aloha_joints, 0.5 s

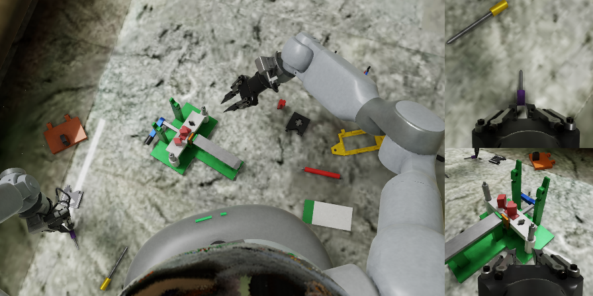R joints -11 61 -42 47 16 9 -61, 508 -93 147, -6 66 -75, 100 9 0, 26. L joints 0 -40 102 -61 45 -37 11, 257 441 18, -27 -6 -96, -23 97 1, 13. Camera 115 -5 1261, 24 -5 -97, -20 -98 0
[0.005, -0.693, 1.784, -1.058, 0.789, -0.646, 0.196, 0.13, -0.187, 1.057, -0.742, 0.820, 0.281, 0.154, -1.058, 0.27]

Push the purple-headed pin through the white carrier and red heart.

[-0.131, -0.615, 1.860, -1.211, 0.763, -0.638, 0.257, 0.00, -0.187, 1.057, -0.742, 0.820, 0.281, 0.154, -1.058, 0.26]
